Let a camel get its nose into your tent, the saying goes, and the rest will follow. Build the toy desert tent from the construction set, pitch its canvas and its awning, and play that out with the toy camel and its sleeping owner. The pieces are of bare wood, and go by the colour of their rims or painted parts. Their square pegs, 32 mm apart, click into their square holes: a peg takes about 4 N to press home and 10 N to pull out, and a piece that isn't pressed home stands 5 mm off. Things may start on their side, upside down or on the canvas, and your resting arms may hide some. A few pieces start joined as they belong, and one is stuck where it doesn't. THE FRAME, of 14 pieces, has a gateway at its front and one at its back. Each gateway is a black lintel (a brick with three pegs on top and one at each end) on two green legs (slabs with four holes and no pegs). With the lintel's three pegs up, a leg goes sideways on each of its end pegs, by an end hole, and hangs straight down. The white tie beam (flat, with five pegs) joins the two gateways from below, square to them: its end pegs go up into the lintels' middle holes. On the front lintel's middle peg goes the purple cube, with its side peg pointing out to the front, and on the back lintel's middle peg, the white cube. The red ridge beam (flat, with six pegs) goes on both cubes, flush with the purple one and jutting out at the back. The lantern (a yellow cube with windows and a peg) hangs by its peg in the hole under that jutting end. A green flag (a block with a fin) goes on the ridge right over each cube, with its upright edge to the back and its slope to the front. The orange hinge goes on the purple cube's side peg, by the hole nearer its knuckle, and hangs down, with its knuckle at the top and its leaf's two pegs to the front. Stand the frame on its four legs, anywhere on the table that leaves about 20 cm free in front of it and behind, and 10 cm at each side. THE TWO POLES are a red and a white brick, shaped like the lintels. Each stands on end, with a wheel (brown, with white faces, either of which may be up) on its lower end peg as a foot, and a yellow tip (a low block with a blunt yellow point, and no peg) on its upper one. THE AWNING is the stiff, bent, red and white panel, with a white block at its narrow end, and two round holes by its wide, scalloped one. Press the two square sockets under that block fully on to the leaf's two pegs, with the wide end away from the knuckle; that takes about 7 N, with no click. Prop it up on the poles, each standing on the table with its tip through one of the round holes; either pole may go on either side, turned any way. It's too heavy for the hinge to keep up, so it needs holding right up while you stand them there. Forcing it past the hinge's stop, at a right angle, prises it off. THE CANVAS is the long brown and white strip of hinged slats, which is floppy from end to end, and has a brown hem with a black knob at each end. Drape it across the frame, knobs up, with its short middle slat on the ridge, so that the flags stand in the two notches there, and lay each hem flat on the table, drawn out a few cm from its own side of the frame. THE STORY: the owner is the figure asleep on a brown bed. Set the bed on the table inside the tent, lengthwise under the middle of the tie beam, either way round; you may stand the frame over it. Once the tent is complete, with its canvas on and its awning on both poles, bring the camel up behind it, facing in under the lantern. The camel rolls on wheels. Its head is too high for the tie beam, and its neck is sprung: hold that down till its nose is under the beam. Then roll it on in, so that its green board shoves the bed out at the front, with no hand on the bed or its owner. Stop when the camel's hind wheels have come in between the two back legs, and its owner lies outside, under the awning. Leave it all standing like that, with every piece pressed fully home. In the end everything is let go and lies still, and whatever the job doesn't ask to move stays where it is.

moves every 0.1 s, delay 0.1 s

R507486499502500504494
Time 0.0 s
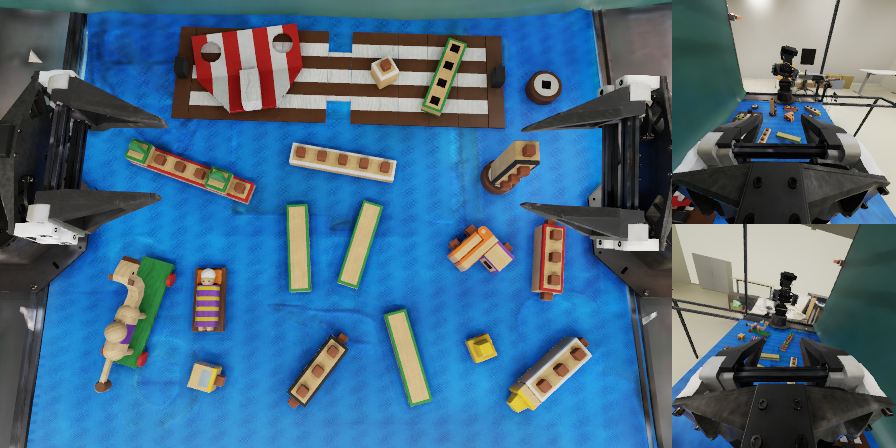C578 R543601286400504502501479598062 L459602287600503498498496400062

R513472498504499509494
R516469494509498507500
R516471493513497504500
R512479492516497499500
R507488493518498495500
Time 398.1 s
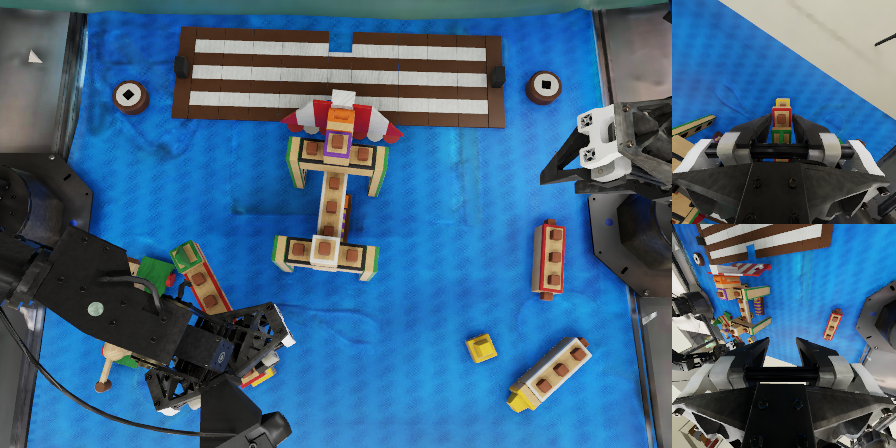C578 R557616287456590498590544495045 L471653237513596476414499450031

L504504496500500500490
L504503497
L503504498
L504504499
L503504499
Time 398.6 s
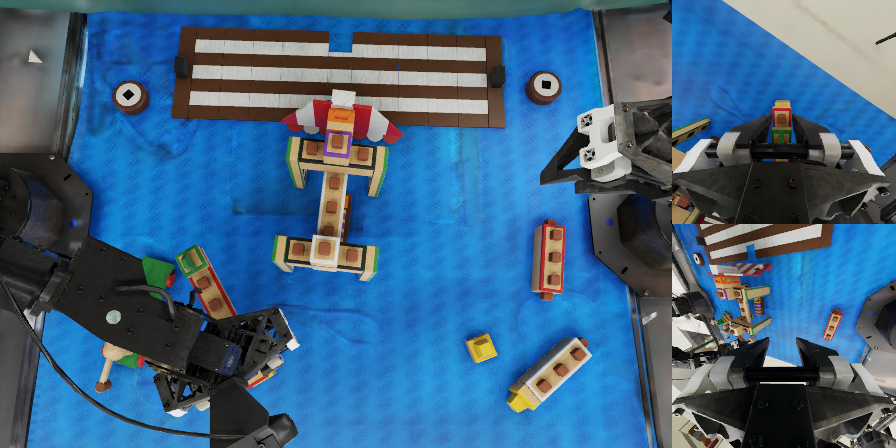C578 R557616287456590498590544495045 L472656236512596476414498450031

L502505499
L502504499
hold
hold
L501498500
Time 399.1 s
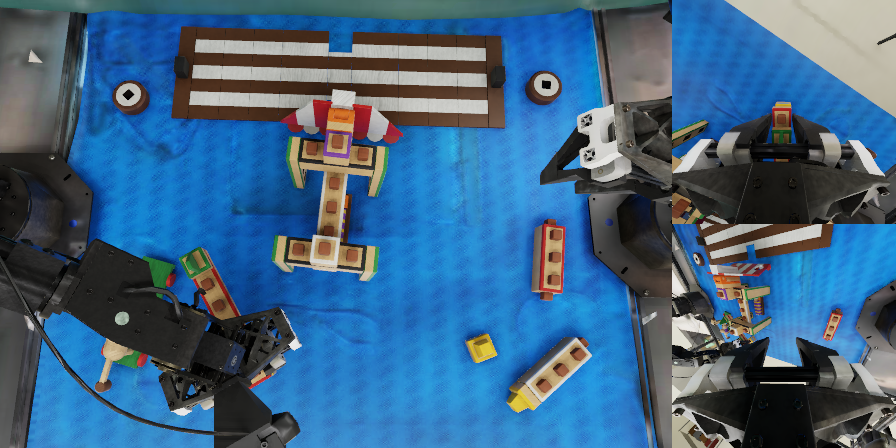C578 R557616287456590498590544495045 L472658236512596476414499449031

L501498500
L501497499
L501497500
L501497500
L501497499
L501497500
L501497500
L501497500
L501497500
L501497499
L501497499
L501497499
L501497499
L501497500
L501497500
L501498500
L501498500
L501497499
L501498500
L501497500
L501497499
L501497499
L501497499
L501497500
L501497499
L501498500
L501497500
L501497500
L501498500
L501497500
L501498500
L501499500
L500499499
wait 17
L500503500500500501490
L499506501501500502490
L499506501
L499508501
L498510501
L498510502502500503490
L498510502502500503490
L498509501
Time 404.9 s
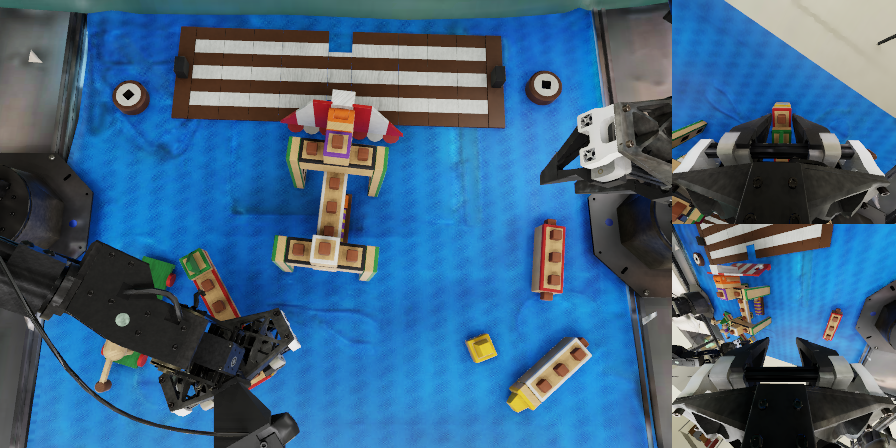C578 R557616287456590498590544495045 L472660236512596476414498449031

L499507500
L499506500
L499507500
L500506501
L499506501
L499504501
L500503500
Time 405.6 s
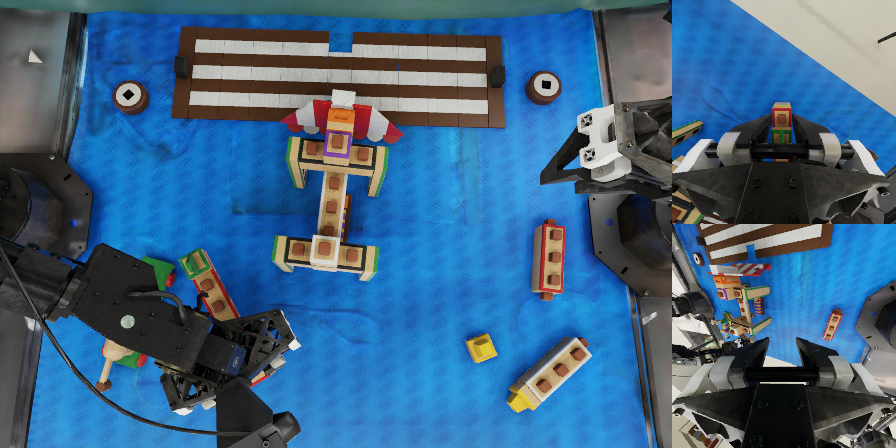C578 R557616287456590498590544495045 L471661236511597477414498449031

L500503500
L500503501
L500503500
L500503500
L500503500
L500503500
L500503500
L500503500
L499506501
L499508501
L497510502501501502490
L494512503502501504490
L493513504502501504490
L493513504502501504490
L494511504502501504490
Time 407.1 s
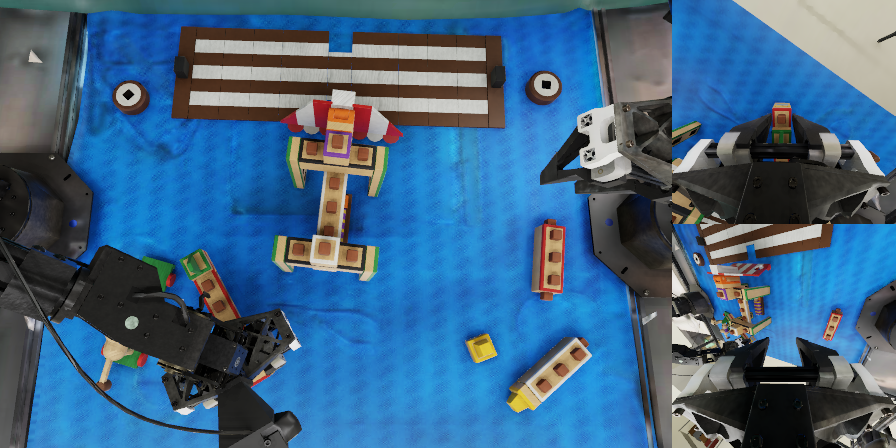C578 R557616287456590498590544495045 L471662236510597477414497449031

L494510504502500504490
L495508504502501503490
L495509504502501503490
L498504502501500501490
L501499500500500500490
L502499500
L501499500
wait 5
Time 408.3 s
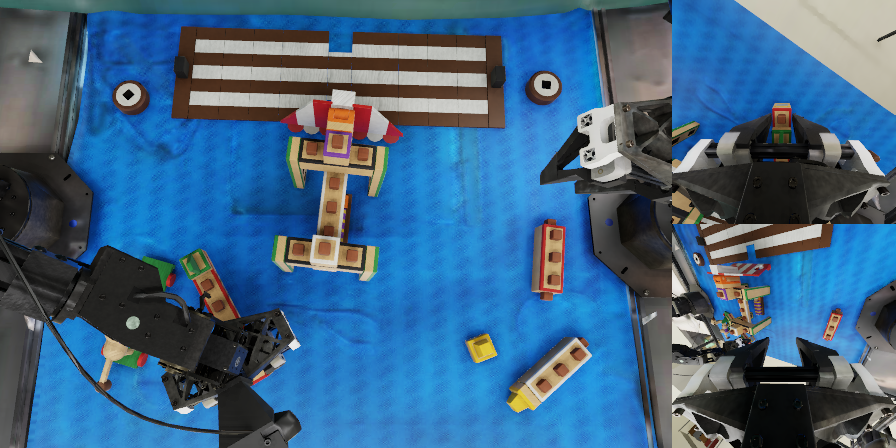C578 R557616287456590498590544495045 L471662236509597477414497449031

hold
L503499499
L502499500
hold
hold
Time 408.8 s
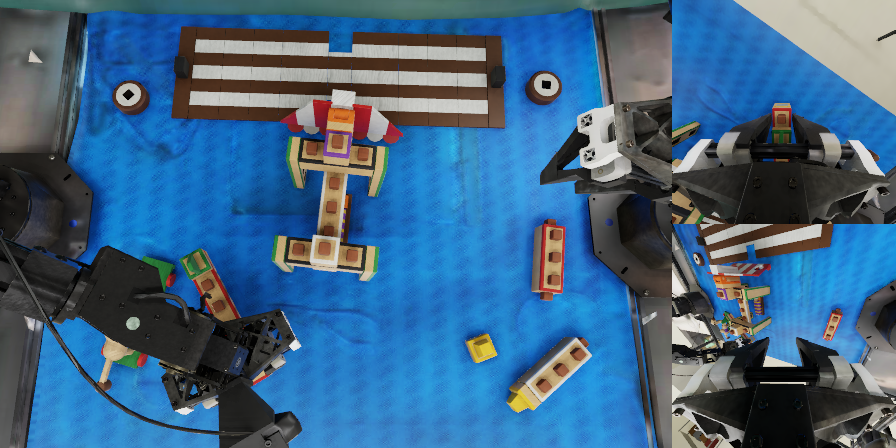C578 R557616287456590498590544495045 L471662236510597477414497449031

hold
L499503501
L498504501
L496507502501500502490
L492511504502500504490
L491512505502500504490
L491513505502501504490
L491513505502501504490
L490512504502500504490
L490513504502500504490
L491512505502500504490
L496505503501500502490
L500499500500500499490
L500499500
L500499500
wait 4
L502484499499500498490
L503470498498500497490
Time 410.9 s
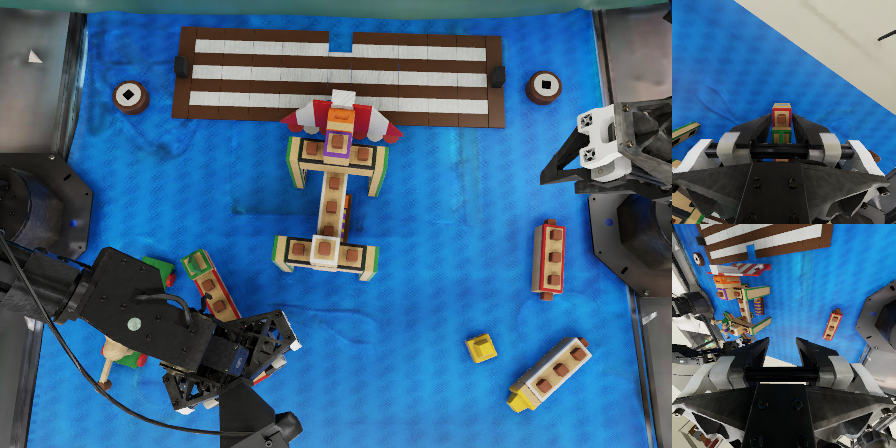C578 R557616287456590498590544495045 L471662236510597478414497450031

L505466497498500497490
L507462500498501495490
L507460503499503495490
L507463504499502494490
L512462508501504493490
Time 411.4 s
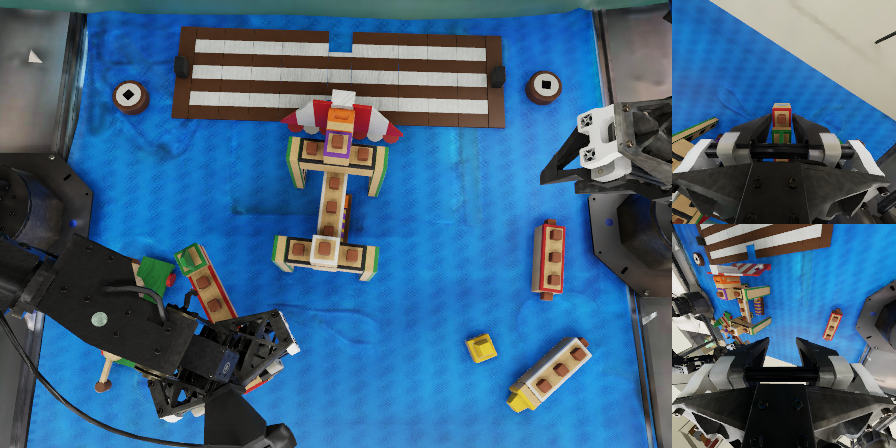C578 R557616287456590498590544495045 L473648236514596476413500452031

L516462512503506493490
L519459515504508492490
L514471511502505494490
R497483500500500504500 L519470516505507495490
R495467500500500509500 L527466521509511495490
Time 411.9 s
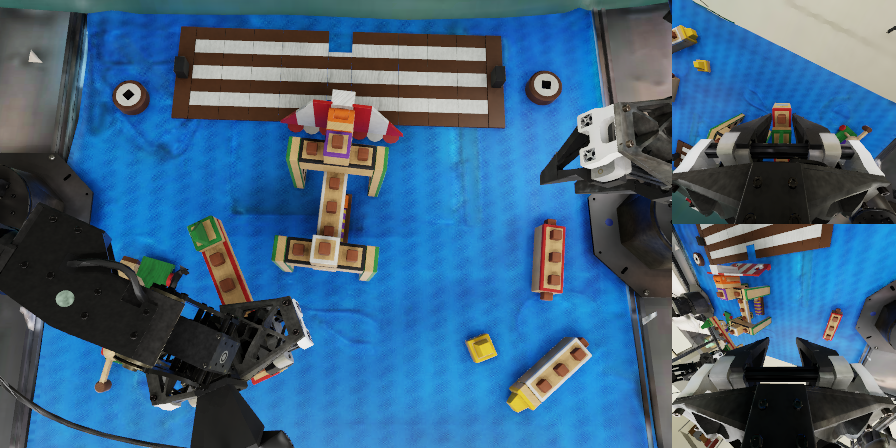C578 R557615287455589498589545495045 L479635241519596480408510461031

R490451500501499511500 L535458529513513494490
R486445501502499510500 L538459532515513495490
R482441501503498507500 L538460532516512496490
R479439501504498504500 L538462533516512498490
R479446500504498501500 L534469529515510499490
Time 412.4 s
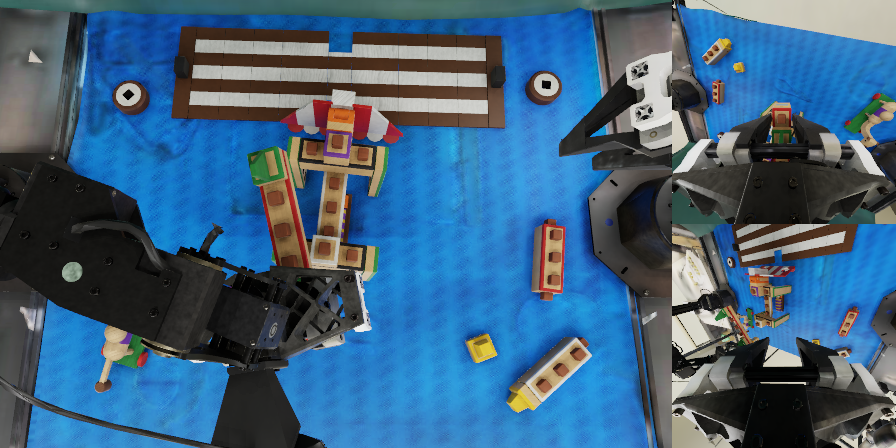C578 R551592288445583500583555497045 L494617254523597497404522486031

R479453499504498498500 L531475527513507500490
R482464499503499498500 L524482522510505501490
R481467499503499496500 L524484522510505501490
R478466500503499495500 L527484524511506501490
R484475499503499496500 L520490519508504501490
